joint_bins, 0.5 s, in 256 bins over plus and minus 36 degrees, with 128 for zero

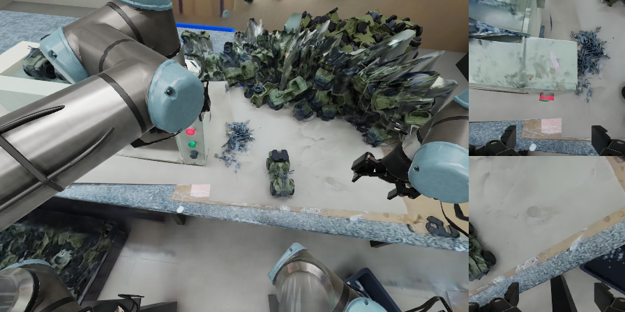R joints 44 -117 125 -98 -90 169, 300 -425 241, 0 0 -100, -58 -81 0, 88. L joints 49 -89 93 -99 -87 -216, 491 74 324, 11 -3 -99, -9 -100 2, 88. Camera 89 -30 753, 54 -5 -84, -5 -100 3

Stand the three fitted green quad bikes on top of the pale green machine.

128 128 128 128 128 128 255 92 175 116 102 124 83 255
